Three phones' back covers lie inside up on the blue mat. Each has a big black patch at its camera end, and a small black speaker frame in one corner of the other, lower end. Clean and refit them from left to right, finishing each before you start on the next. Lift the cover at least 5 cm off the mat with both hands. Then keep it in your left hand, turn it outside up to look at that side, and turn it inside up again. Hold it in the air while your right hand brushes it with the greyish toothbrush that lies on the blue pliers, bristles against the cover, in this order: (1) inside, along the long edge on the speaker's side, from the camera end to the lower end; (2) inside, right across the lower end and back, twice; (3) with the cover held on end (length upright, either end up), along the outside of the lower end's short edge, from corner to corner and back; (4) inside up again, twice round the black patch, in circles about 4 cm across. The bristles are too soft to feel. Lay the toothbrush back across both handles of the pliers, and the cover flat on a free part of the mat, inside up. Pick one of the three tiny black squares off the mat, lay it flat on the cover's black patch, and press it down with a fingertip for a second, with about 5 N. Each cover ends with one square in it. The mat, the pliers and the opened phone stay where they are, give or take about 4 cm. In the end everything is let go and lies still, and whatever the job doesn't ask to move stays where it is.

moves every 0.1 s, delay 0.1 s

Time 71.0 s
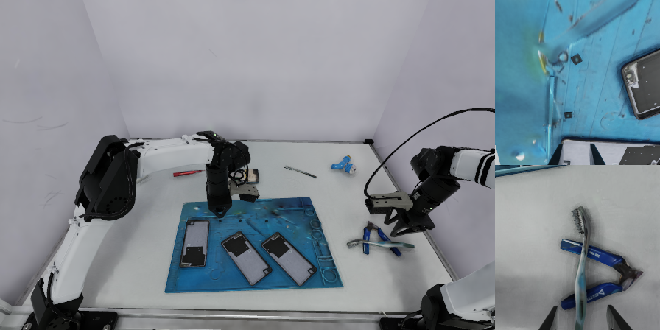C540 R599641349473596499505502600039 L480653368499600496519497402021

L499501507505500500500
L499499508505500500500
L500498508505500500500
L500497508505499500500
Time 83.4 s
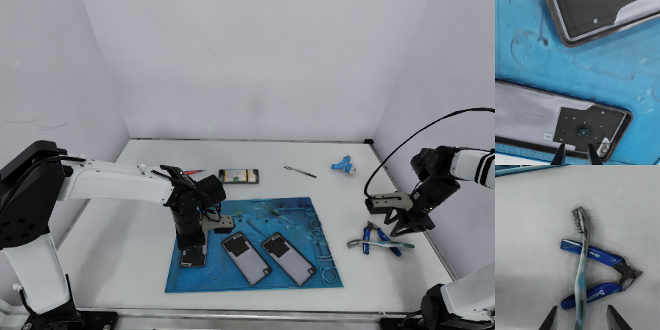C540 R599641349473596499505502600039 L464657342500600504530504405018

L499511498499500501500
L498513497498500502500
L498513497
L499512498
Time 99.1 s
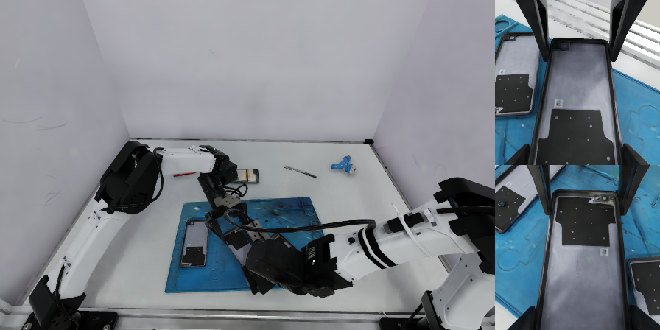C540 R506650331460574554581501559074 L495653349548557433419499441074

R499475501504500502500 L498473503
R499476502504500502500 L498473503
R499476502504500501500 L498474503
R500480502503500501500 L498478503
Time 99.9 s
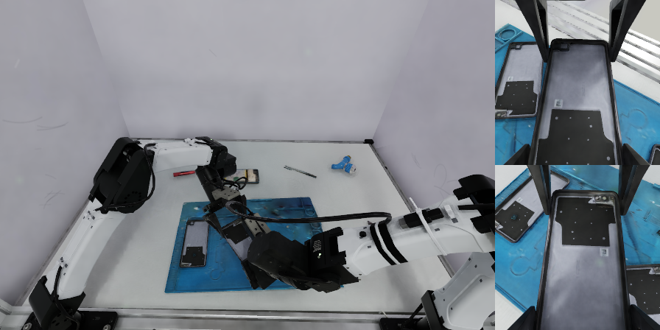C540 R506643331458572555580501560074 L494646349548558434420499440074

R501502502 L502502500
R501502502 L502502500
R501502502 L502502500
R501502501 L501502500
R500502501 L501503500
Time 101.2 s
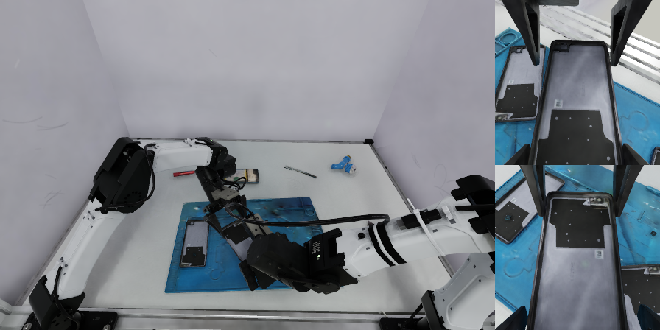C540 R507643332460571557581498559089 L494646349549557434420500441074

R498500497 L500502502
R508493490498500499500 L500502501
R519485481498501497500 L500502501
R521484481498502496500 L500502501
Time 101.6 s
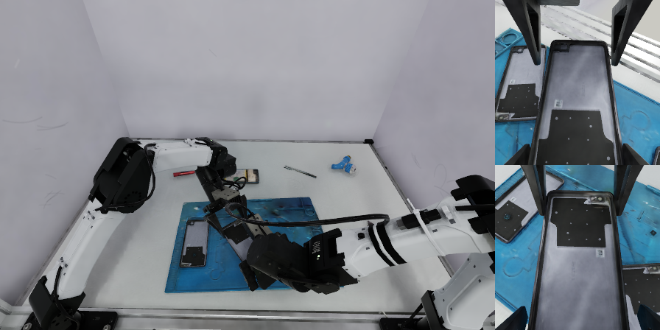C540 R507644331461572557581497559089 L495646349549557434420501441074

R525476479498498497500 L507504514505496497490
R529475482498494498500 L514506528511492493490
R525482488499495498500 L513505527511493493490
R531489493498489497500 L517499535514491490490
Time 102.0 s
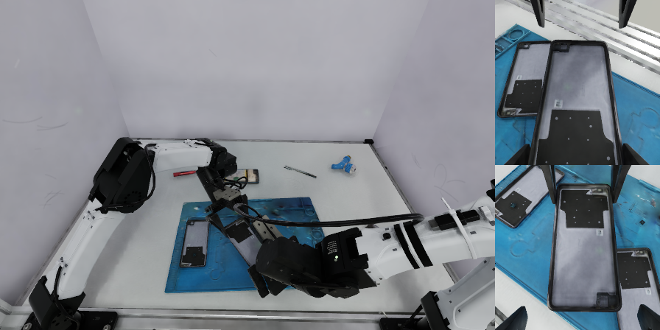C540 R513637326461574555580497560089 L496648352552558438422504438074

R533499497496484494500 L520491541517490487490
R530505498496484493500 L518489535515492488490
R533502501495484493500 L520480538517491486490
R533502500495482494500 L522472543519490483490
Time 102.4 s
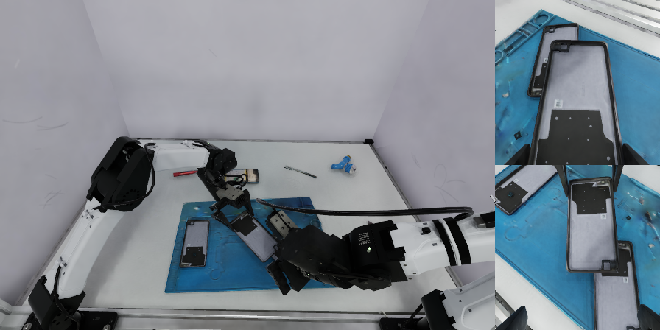C540 R522634326458575551575497566089 L500652361561560448428516433074

R531506498495484493500 L520471536517491485490
R535506499495483493500 L521465540518491483490
R534506497495481494500 L521461543519491482490
R531509496495483494500 L518463537516492484490
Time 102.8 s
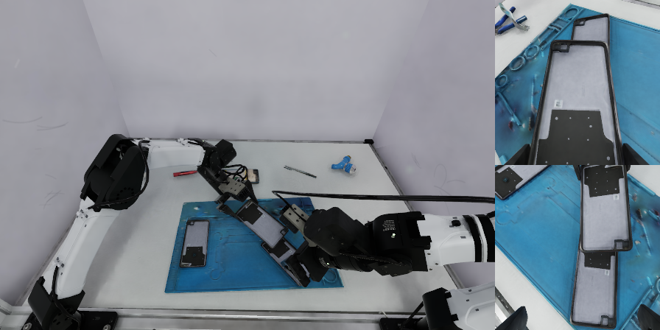C540 R531633329457578544568496573089 L505649370571559461436531430074

R533507496495482494500 L517458539517492482490
R531506494495480495500 L517452539518491481490
R527508493494481495500 L516453534517493482490
R531508495495482496460 L515446535518493481490
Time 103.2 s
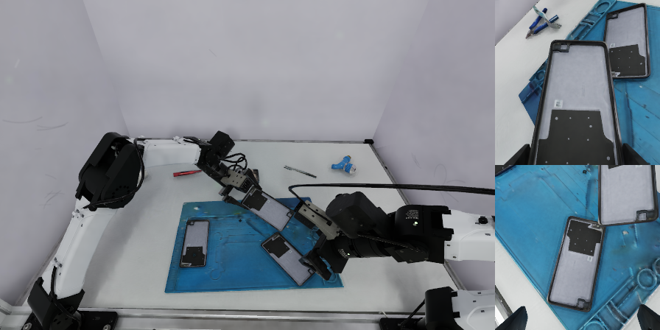C540 R541633332456581538560495580089 L508644379580554473446546429074

R529507492494479496460 L514440536519493479490
R526508491494480497460 L511444532518493481490
R528505494496480497481 L509439531519493480490
R526503493496478498486 L508434531520493479490
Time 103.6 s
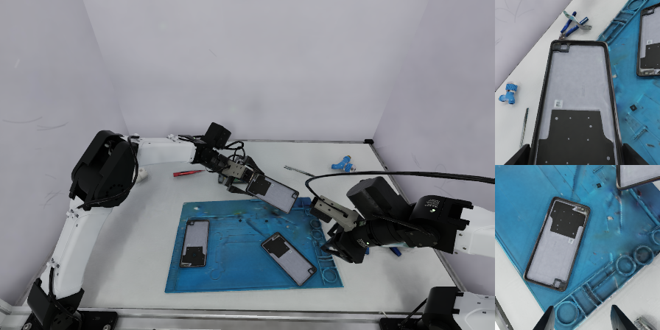C540 R552634335457584532553495584040 L511636387588545484457559432074

R522501494497480500500 L508435527519494480490
R524501496497480500500 L505430526519494479490
R522500496497479500500 L502426524520494478490
R519500496497480501500 L501429520519495480490
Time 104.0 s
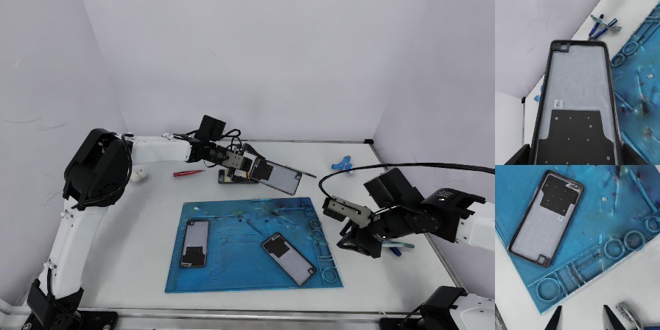C540 R562636337458587525545495589032 L513626394594533493470571437074

R520498500497481501500 L498425518520495479490
R520497501498481502500 L496421515521495478490
R519495502499482502500 L495424512520495479490
R520496503499483502500 L491421509521495479490
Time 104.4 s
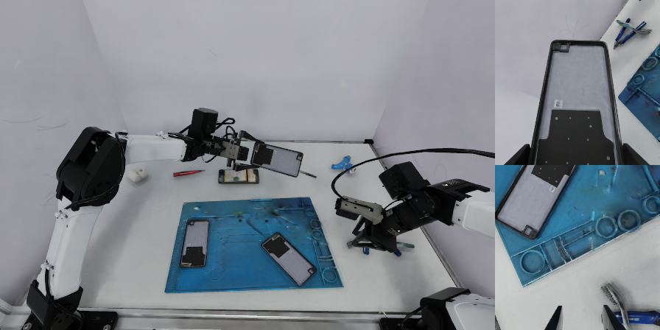C540 R572638340460590518537497593032 L513615398598519499484581444074

R520496503499483502500 L489419507521496478490
R519496504499485503500 L488422504521496479490
R521496504499485503500 L485420501521496479490
R520497504498485503500 L482421497521496478490
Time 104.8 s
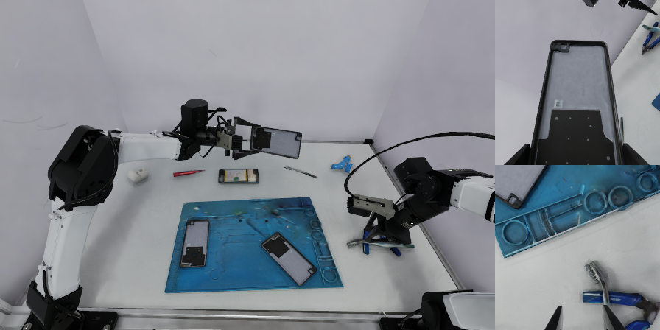C540 R582639343463592513529498596032 L511601400600504502497589454074

R519496503498486503500 L481423494520496479490
R520497505498486503500 L479422490521496478490
R522498506499486503500 L476422486522497478490
R522498507499487502500 L476424484521497479490
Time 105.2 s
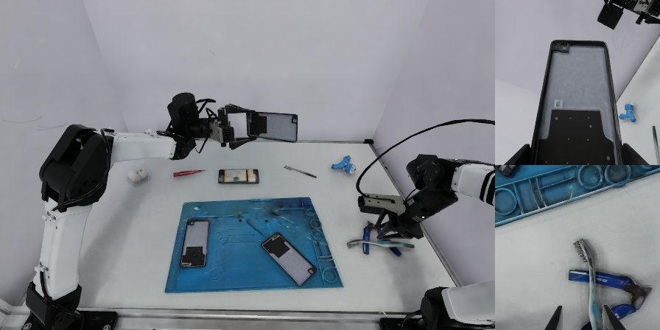C540 R591641347464593507521501598032 L508588399599490501510593465074

R515506504499487502500 L473425481521497479490
R508511500499487501500 L471428478521497479490
R503515497499488501500 L471432476520498479490
R500511498499491501500 L476443480516497482490
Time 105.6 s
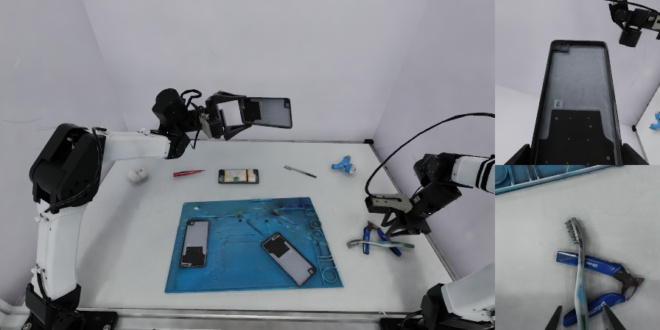C540 R598644349465594502512502599032 L503575395597476497522595478074

R499506498500494502500 L478449481515498484490
R497502496500496503500 L479455482513497486490
R496500495499498504500 L480456483512497486490
R495499494499498504500 L480458484511497487490
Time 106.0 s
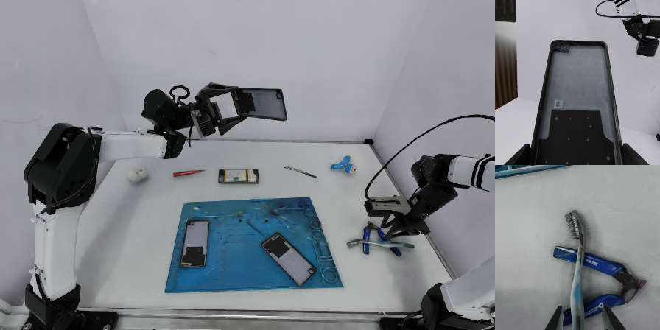C540 R599646350467594501507501600032 L499568391595468492530594487074

R495499494499499504500 L482460485510497487490
R495499494498499504500 L483463487508497488490
R495500495498500504500 L484466489507497489490
R495500495498500504500 L484467490507497489490
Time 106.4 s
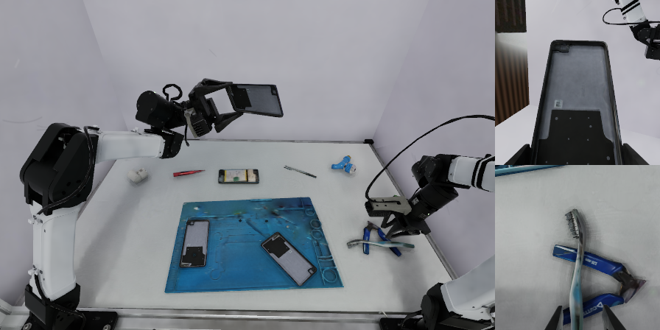C540 R599646350466594501505501600032 L497564387593464489535593492074

R495500495499500503500 L484467490507496489490
R496500496 L485468490506496490490
R497500497 L487470492526487488490
L488471494547477486490
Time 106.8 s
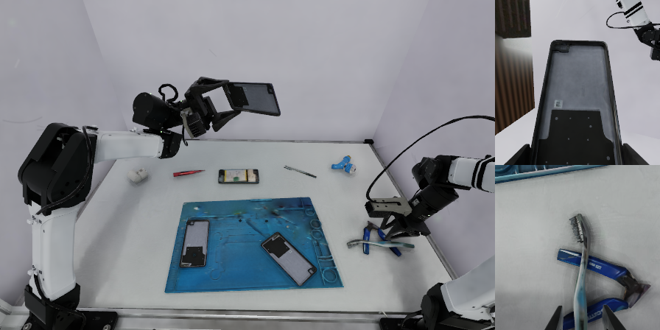C540 R598646349464593500505502600032 L495562386592463487537593496074

L489473496565468483490
L490475497575463482490
L490475498580461482490
L490475498583460482490
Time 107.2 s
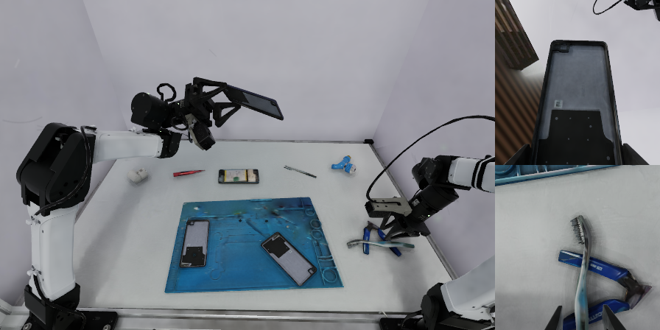C540 R598646349463593500505502600032 L494560385592462486540578548074

L490475498563469484490
L490475498542478487490
L491475498524486489490
L491475498515490490490
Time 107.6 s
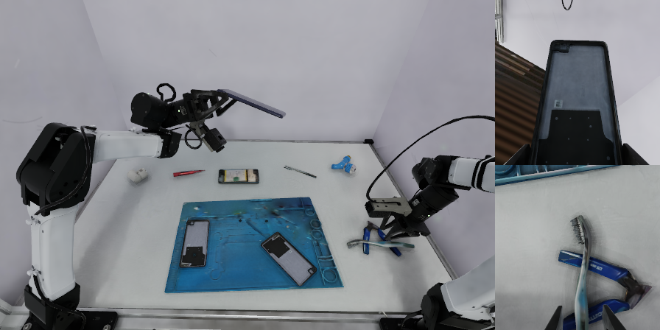C540 R598646349463593500505502600032 L494560384592463485529538588074

L491475498510492491490
L491475498507493491490
L491476498505494491490
L492479500503495492490
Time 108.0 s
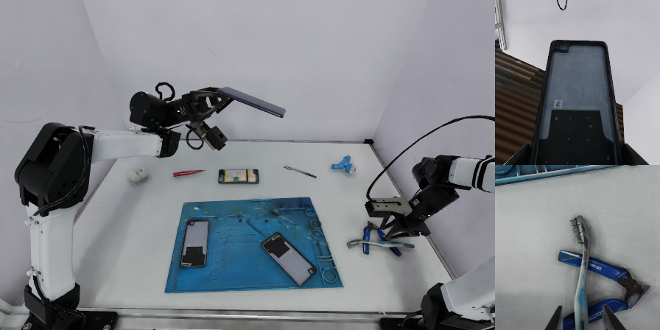C540 R598646349463593500505502600032 L493557384591462485527529592074

L495487503500496494490
L498495506498498497490
L500500506497499499490
L501502504
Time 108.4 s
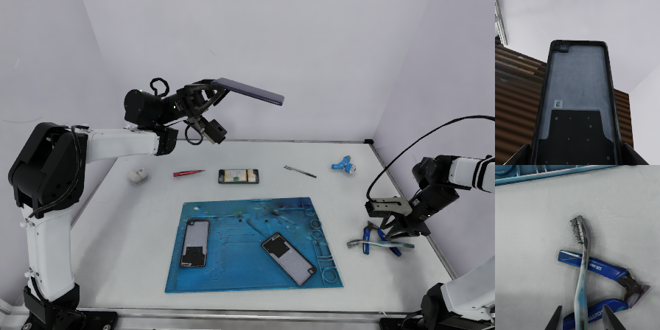C540 R598646349463593501505502600032 L491552383590457487525524594074

L501503503
L502504502
L502504501
L502504501
L502504501
L502504502
L502504501
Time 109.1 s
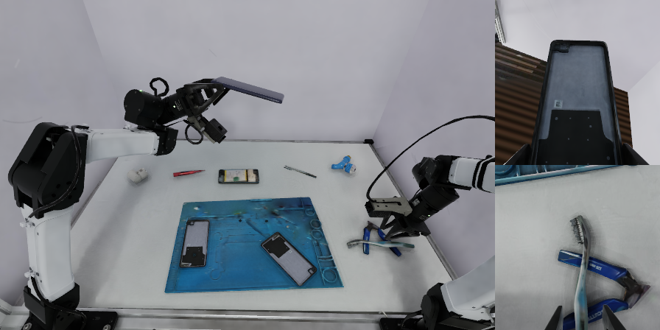C540 R598646349463593501505502600032 L491552384589457488525525594074

L502503501
L502504501
R501512503503499500500 L501503501
R501522505505498500500 L501503501
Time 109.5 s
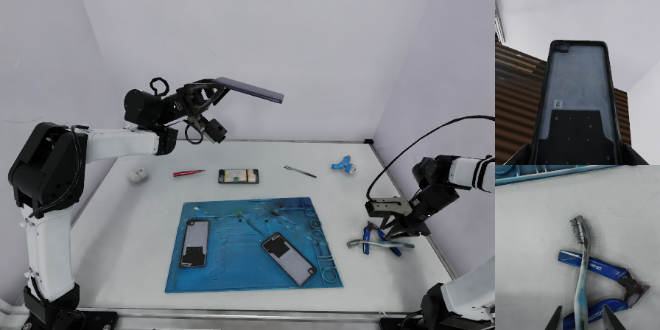C540 R598646349463593500505502600032 L491552384589457488525525594074

R501528507507497500500 L501503501
R501524511509497500500 L501503501
R501520512507497500500 L501503501
R501518510505497500500 L501502500
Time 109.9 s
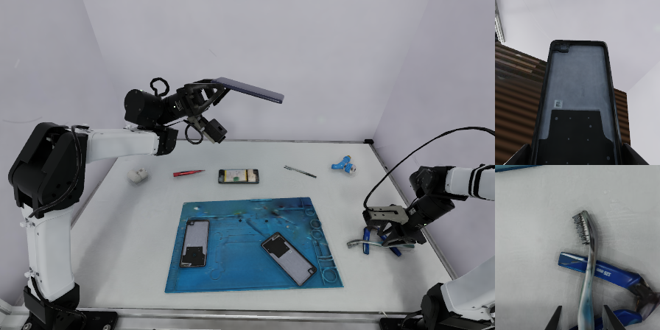C540 R598653348464593503505499600032 L491553384589457488525526593074

R500516508503498501500
R499514505502498501500
R499512502
R499511501500498501500
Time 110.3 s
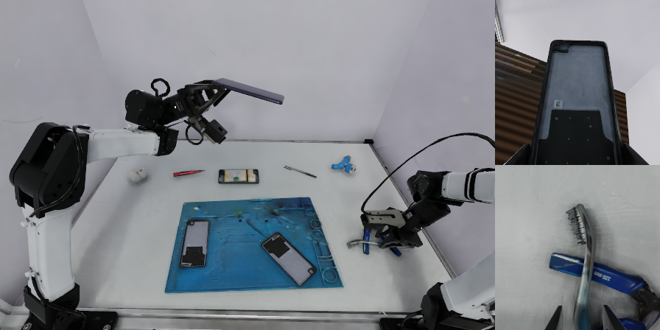C540 R598657349464593505505497600032 L491553384590457488525526593074

R498511499499498501500
R498511498498498501500
R499509499
R499506500
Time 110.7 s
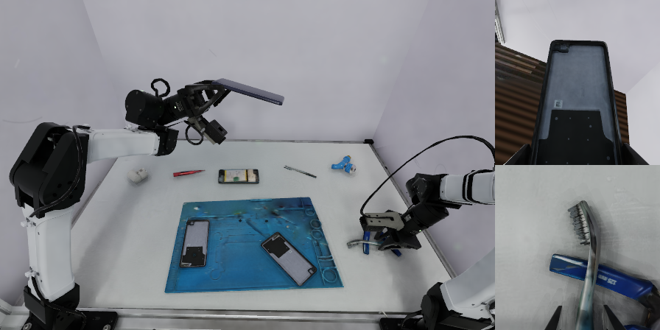C540 R598659348464593504505498600032 L492553384590457488525526593074

R500504501
R499504501
R500504501
R499504501
R500503501
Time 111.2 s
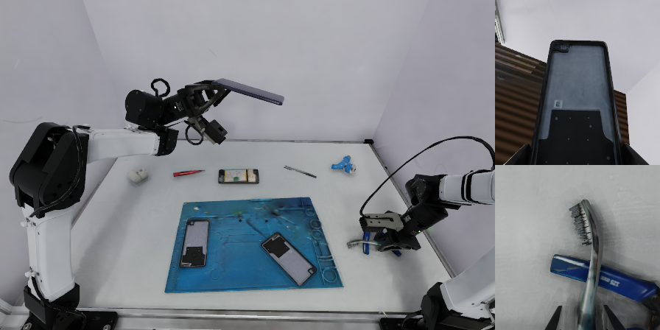C540 R598660348464593503505498600032 L492553384590457488525526593074

hold
hold
hold
hold
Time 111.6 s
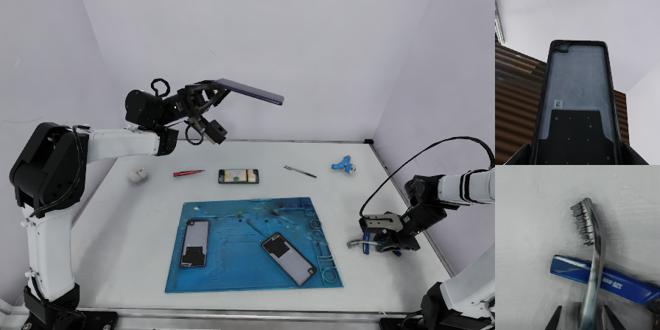C540 R598660348464593503504499600032 L492553384590457488525526593074

R499499501500499501475 L500499500480510502490
R499499501500500501475 L500499500459520504490
R499499501500500501485 L500499500440529507490
R499499501501500501494 L500500500430534508490
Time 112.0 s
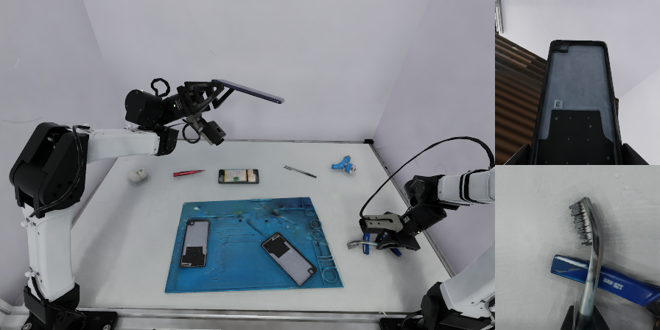C540 R598661348464593502503499600014 L492553384590457488532543584074

R499499501501500501494 L500500500424537509490
R499499501500500501494 L500500500422538509490
R500488499 L500500500420539509490
R500478498 L500500500420539509490
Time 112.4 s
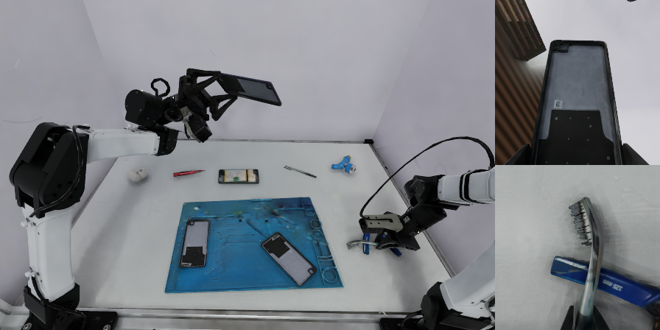C540 R597660348463593503503498600014 L492554384589456489545585526073

R500465500504496499490 L500500500419539510490
R501454502510492498490 L500500500419539510490
R498451503513491498490 L510511504433528510490
R495454502513490498490 L519522508447518511490
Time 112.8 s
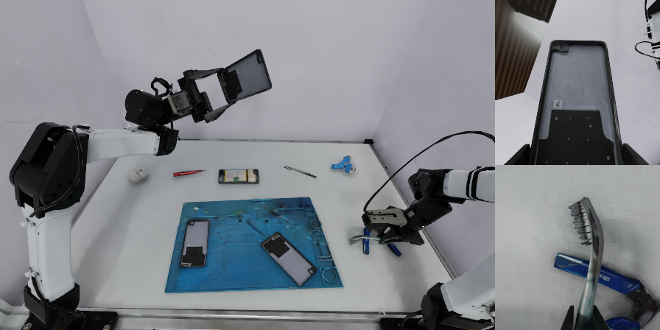C540 R597652349464593506499494600014 L492555384589456490534580450073

R495467500508493498490 L519523509465509509490
R492471504508494498490 L523532509471504510490
R488472508509495498490 L525538508475501511490
R488474510509496498490 L522535508479499510490
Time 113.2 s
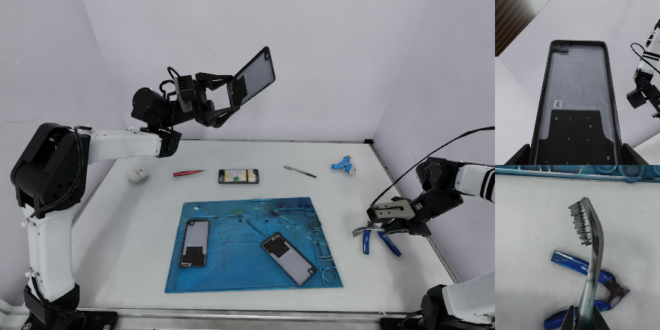C540 R596643349464593512492484598014 L497561387593463495520560423073

R485471514512496498490 L522537506481498511490
R483471517512497497490 L521538503483497512490
R485474516511498498490 L517534501485497510490
R484472518512498497490 L517537497486498511490
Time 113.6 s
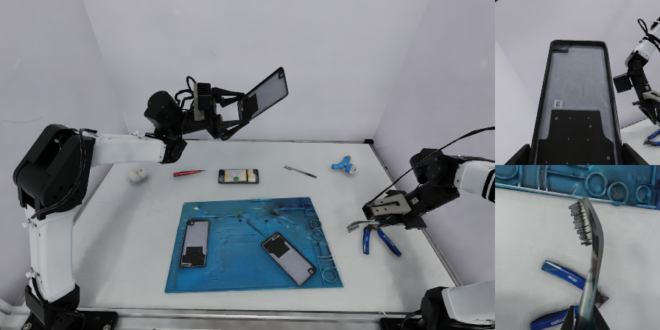C540 R590638351464592516483476596014 L503573389596474501514546412073

R485471520513499497490 L516536493487498512490
R487473519512499497490 L513530492490498510490
R486472520513498496490 L512533488490499511490
R487471520514499496490 L511533486491499512490
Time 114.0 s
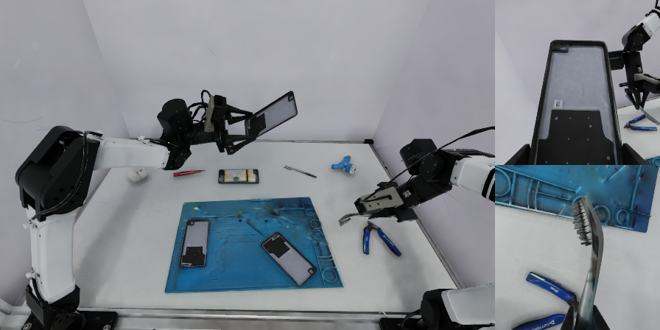C540 R584632354463590521477469592014 L508586389599486506510533406073

R488473520513499496490 L509530486492499511490
R486471520514499496490 L508532483492500512490
R487471521514499496490 L507534480492501513490
R487472521514500496490 L506535479492501514490
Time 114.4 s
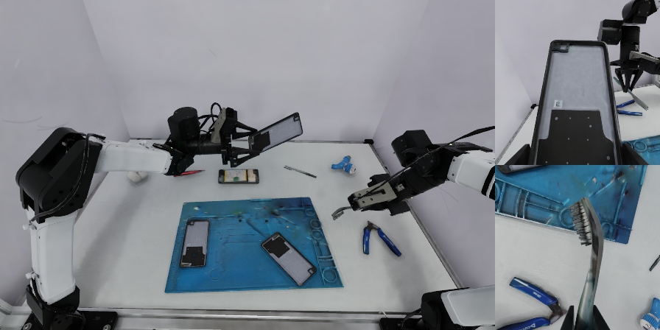C540 R578627357462589525470463588014 L510598387600499507507523403073

R486471521514499497490 L504536476492502514490
R486472522514499497490 L502537473492502515490
R486472522514499497490 L500537471492503515490
R484471524514499497490 L499536468492504515490
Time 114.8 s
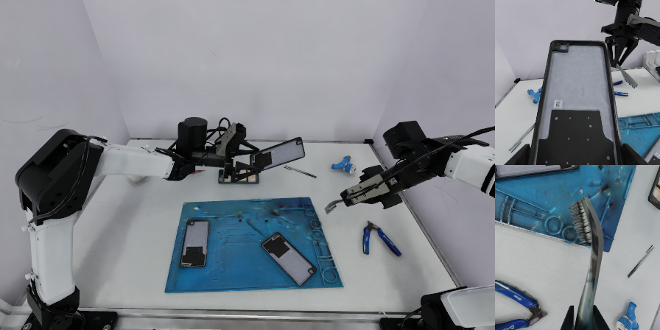C540 R573622360462587530464456582014 L511612382599516507505512401073

R482470524514499498490 L498535466493505514490
R485473523513500498490 L498528468494505511490
R484472524514499498490 L495527467494506511490
R483470525515499498490 L493527466494506511490
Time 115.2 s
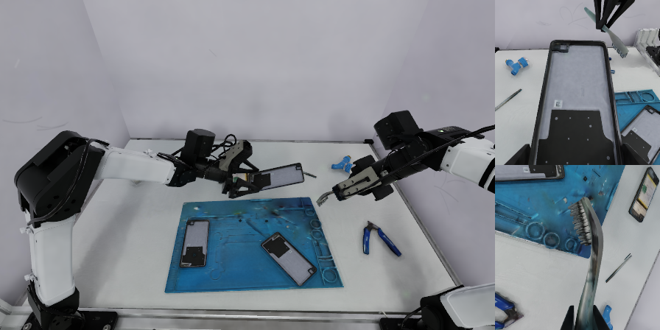C540 R566617363461585534457450575014 L511624375595531502502502400073

R485472524514499498490 L493521469495506510490
R482468526517498498490 L495511475498505506490
R481465527519497497490 L498500482501504502490
R476461530520496497490 L500493487502504499490
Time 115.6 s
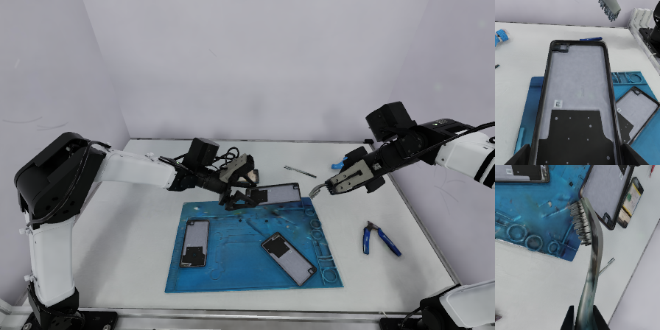C540 R561612366460583539453445569014 L508633369591541497500495400073

R473457531521496497490 L501490489503503498490
R470474528517500499490 L502489489503504497490
R467491523512504500490 L502488490503504497490
R477499518509506501490 L502489491503503497490
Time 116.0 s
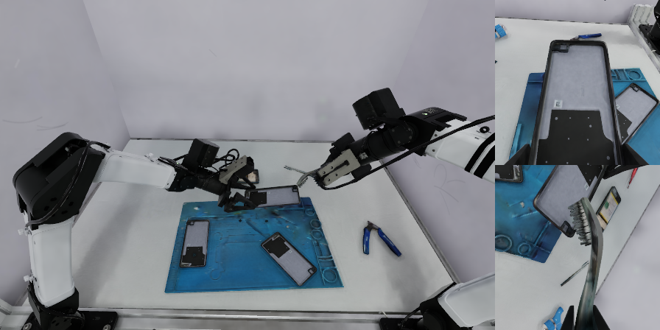C540 R551605371458579545446438558014 L508633369590543497499495400073

R476504517506507501490 L502491493502503497490
R474506516506507502490 L501497496501502498490
R480504514505507501490 L501499498
R475503513505506502490
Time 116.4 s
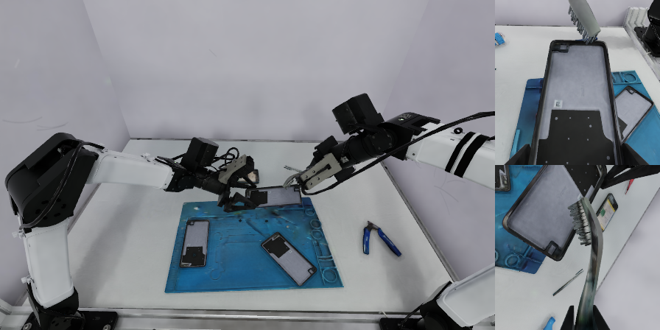C540 R542609372458578546445438556014 L508631367591541497497497400073

R477499515506507503490
R476496516507507504490
R478497516507507503490
R482495515507507503490
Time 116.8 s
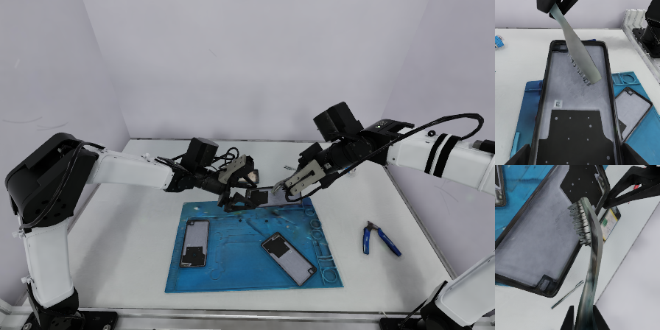C540 R535614372458580544444439556014 L508630366592540496496498400073

R486492515507507503490 L500502501
R489490515507507504490 L500503501
R490489515507506504490 L500503501
R490489514506506504490 L500503501
